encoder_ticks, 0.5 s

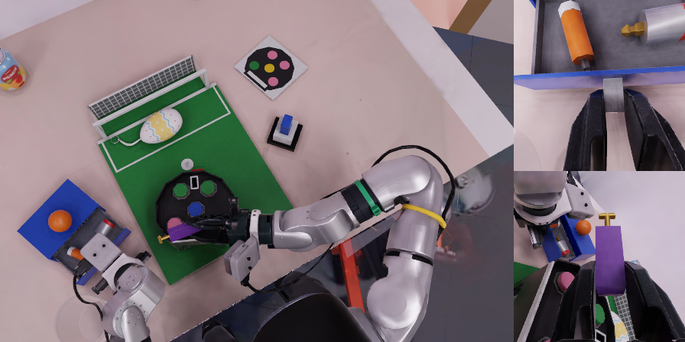R joints -83 -63 89 -42 30 17 -25, 274 47 177, 55 83 -12, 52 -22 83, 21. L joints -29 33 -3 -10 -86 59 76, 338 219 24, 60 30 -74, 35 -93 -10, 14. Camera 93 36 915, 27 -17 -95, -52 -85 0
1104,1327,3059,1574,2390,2238,1764,21,1718,2419,2015,1935,1073,2724,2915,14

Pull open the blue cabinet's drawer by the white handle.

1178,1346,3054,1527,2593,2259,1745,0,1718,2419,2015,1935,1073,2724,2915,11
